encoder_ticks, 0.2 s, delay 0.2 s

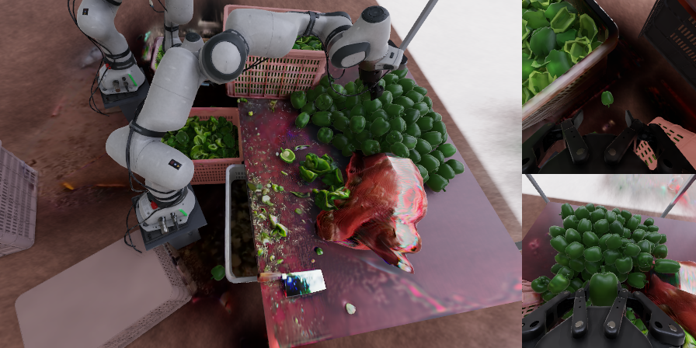R joints 36 51 -57 -70 45 129 -9, 849 -389 663, 46 -9 -88, -17 -98 1, 55. L joints -22 40 1 -149 -33 198 -20, 401 325 259, 18 12 -98, 48 -87 -2, 89. Camera 68 -814 1302, 29 38 -88, 88 -46 9
2463,2627,1402,1247,2562,3511,1942,55,1797,2502,2055,353,1678,4306,1826,89

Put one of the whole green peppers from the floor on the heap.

2372,2769,1384,1437,2534,3575,2046,15,1730,2626,2075,438,1630,4336,1792,89
